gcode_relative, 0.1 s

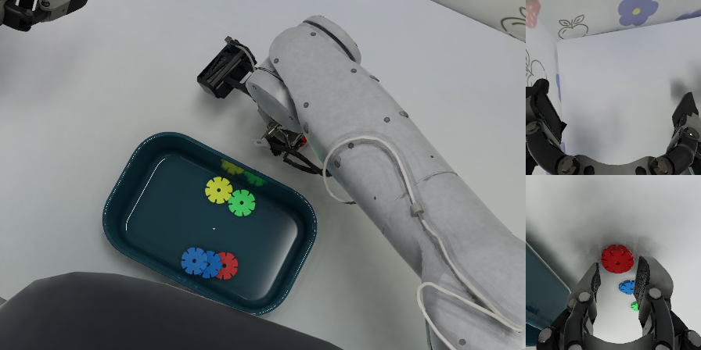R 437 41 23, -1 1 -100, 95 -32 -1, 38. L 460 349 243, 79 -20 -58, -26 -96 -3, 121. Camera 193 -10 1037, 17 7 -98, 37 -93 0

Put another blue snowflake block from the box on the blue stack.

T1 G91 G1 X0.8 Y-0.3 Z2.5 A0.0 B0.0 C0.0 S45.2
